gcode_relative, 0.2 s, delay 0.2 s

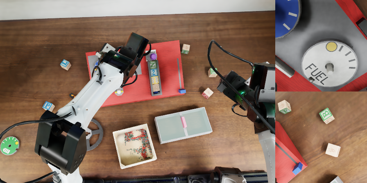R 289 -286 231, 60 -7 -80, -50 -82 -30, 88. L 423 58 147, 48 4 -88, 73 -57 37, 87. Camera 34 36 895, 36 -2 -93, -4 -100 1

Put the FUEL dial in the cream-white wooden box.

T1 G91 G1 X0.0 Y0.0 Z0.0 A0.0 B0.0 C0.0 S88.1
T2 G91 G1 X2.5 Y-1.5 Z-4.8 A0.3 B0.3 C-0.8 S88.2
